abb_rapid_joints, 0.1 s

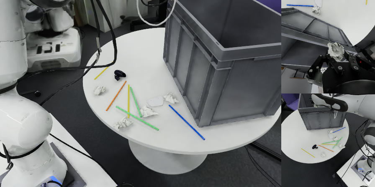R joints 17 20 -14 -77 0 124 17, 775 66 495, 47 -3 -88, 19 98 6, 56. Camera 1 -480 773, 52 52 -68, 70 -71 -1
MoveAbsJ [17.5,20.1,-14.4,-76.6,0.5,123.8,17.0], vmax, fine, tool0;
g_MoveTo 56.4;

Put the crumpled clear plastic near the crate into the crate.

MoveAbsJ [11.6,26.4,-13.6,-67.0,4.0,123.9,5.1], vmax, fine, tool0;
g_MoveTo 17.6;
